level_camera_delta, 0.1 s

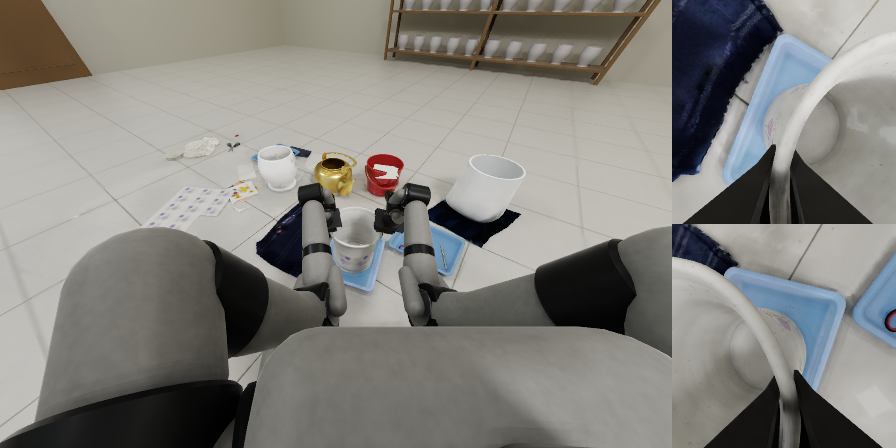R 153 570 523, -23 90 37, 96 27 -5, 9. L -17 570 523, 23 90 37, 96 -26 6, 9. Base. Camera 742, 0 72 69, 100 0 0

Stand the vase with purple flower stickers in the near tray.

R502509497498500500491 L502507499500501499491
